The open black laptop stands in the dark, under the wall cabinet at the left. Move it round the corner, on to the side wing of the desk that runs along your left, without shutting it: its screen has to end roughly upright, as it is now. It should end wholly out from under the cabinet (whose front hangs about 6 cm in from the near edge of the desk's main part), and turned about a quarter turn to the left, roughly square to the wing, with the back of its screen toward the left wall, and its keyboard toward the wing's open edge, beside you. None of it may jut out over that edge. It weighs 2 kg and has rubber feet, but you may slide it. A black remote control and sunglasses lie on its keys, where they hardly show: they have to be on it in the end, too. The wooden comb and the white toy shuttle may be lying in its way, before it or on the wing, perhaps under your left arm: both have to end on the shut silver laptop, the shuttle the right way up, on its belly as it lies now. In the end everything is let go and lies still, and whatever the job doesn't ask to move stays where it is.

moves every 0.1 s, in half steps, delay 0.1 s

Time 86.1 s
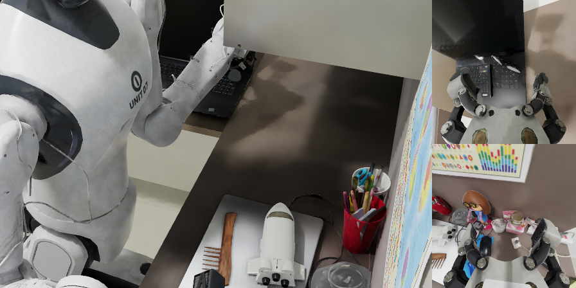C539 R516673342597525493493500400121e406701389 L509710614501563578590534471120e460697509

hold
hold
hold
hold
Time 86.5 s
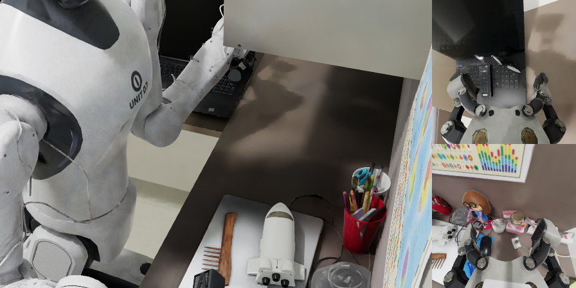C539 R516673342597525493493500400121e406701389 L509710614501563578590534471120e460697509

hold
hold
hold
hold
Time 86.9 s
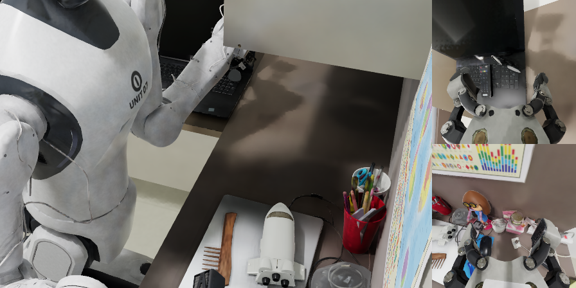C539 R516673342597525493493500400121e406701389 L509710614501563578590534471120e460697509

hold
hold
hold
hold
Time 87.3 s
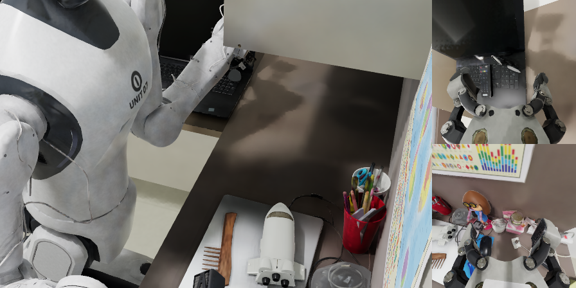C539 R516673342597525493493500400121e406701389 L509710614501563578590534471120e460697509

done
